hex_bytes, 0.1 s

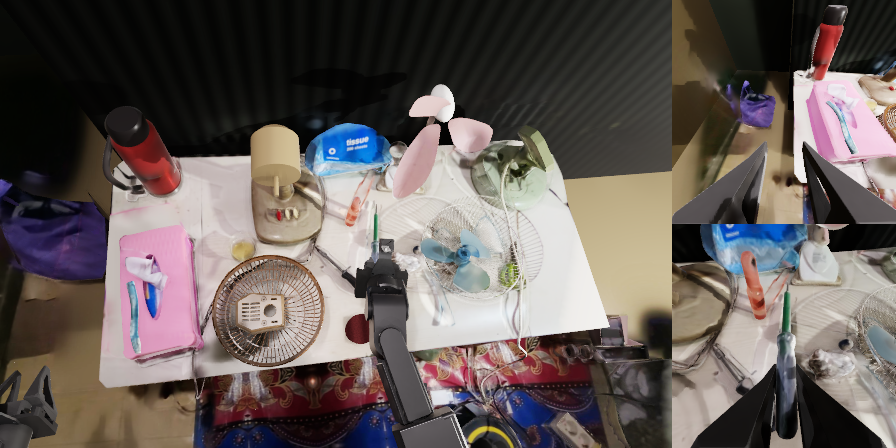R 156 904 262, 2 69 73, 100 -1 -2, 20. L -435 780 23, -15 47 87, 98 -1 18, 40. Camera 967, 7 93 36, 100 -8 0

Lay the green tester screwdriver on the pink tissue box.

7E37BF7178167D27E5DDF80080080080080080094D
